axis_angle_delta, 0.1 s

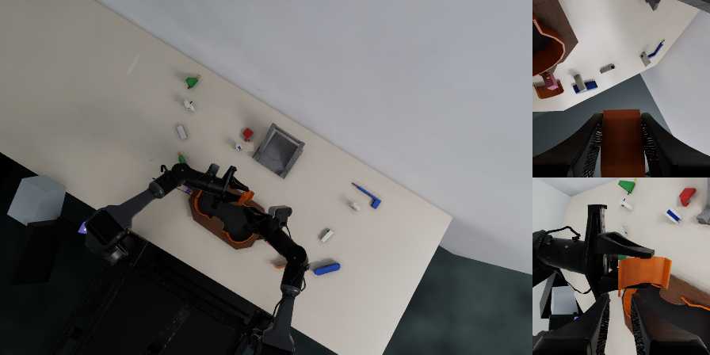R 356 -42 233, 19 85 -49, 36 -52 -77, 19. L 391 13 173, 21 -86 -46, 90 -1 44, 36. Camera 399 -84 1314, 7 5 -100, 50 -86 -1

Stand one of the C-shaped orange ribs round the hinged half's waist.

right position: 0.0 0.0 0.0; gripper: 1.9
left position: 0.2 0.1 0.2; rotation: -0.14 -0.19 0.97 0.7; gripper: 0.0
